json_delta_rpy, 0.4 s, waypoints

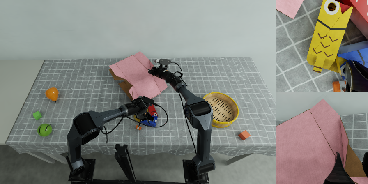R 575 -95 147, 80 34 -50, 19 -93 -32, 31. L 266 -18 59, 17 -6 -98, -43 -90 -1, 0. Camera -154 -21 939, 57 3 -82, 2 -100 -2

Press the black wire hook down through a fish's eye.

{"right": {"position": {"x": 0.0, "y": 0.1, "z": 0.2}}, "left": {"position": {"x": -3.7, "y": 2.6, "z": 10.6}, "rotation": {"roll": 0.5, "pitch": 0.4, "yaw": 0.2}}}
